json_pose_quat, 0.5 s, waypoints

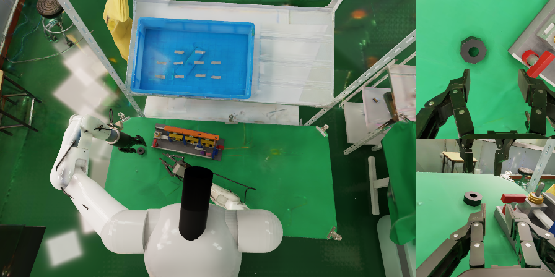R 341 186 77, 56 82 -14, 82 -52 23, 25. L 389 306 84, 5 -26 -96, 46 -85 25, 59. Camera 40 -42 1347, 30 -1 -95, -1 -100 1
{"right": {"position": [0.341, 0.186, 0.077], "rotation": [0.237, -0.620, -0.429, -0.613], "gripper": 0.025}, "left": {"position": [0.389, 0.306, 0.084], "rotation": [0.133, 0.962, 0.240, -0.006], "gripper": 0.059}}

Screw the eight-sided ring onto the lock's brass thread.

{"right": {"rotation": [0.237, -0.620, -0.429, -0.612]}, "left": {"position": [0.394, 0.324, 0.072], "rotation": [0.005, 0.997, 0.079, -0.002], "gripper": 0.060}}
